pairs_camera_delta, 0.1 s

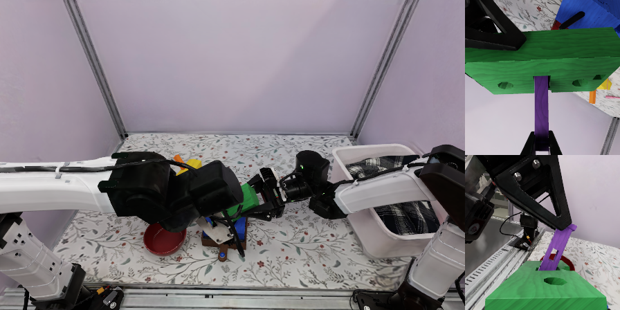R 24 118 547, -97 20 -16, -26 -72 64, 60. L -38 81 508, 26 -2 97, -84 49 24, 13. Camera 649, -1 -77 -64

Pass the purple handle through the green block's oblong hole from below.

R: position x=+2 y=+0 z=+9 rotation rx=-0.9 ry=+1.2 rz=+0.2 grip=-41 | L: position x=+3 y=+18 z=+4 rotation rx=-1.4 ry=-0.5 rz=+3.0 grip=-13
